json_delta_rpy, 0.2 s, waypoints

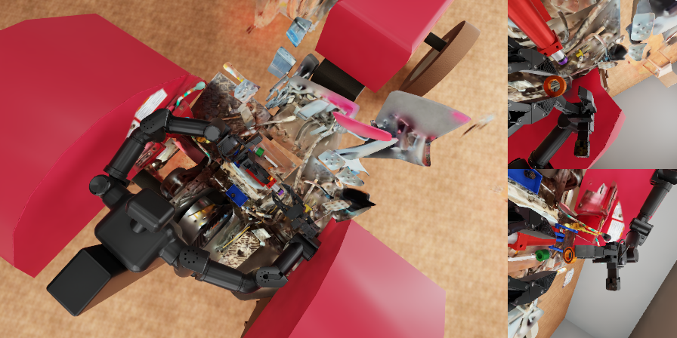R 478 -310 314, 21 97 -15, 91 -13 40, 58. L 476 -241 325, 0 -90 -43, -49 -37 79, 38. Camera 324 -289 1586, 12 10 -99, 66 -76 0

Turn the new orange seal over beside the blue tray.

{"right": {"position": {"x": -2.1, "y": 1.8, "z": 2.5}, "rotation": {"roll": 3.0, "pitch": -1.9, "yaw": -1.1}, "grip": 0.55}, "left": {"position": {"x": 0.0, "y": 0.0, "z": -0.1}, "grip": 0.26}}
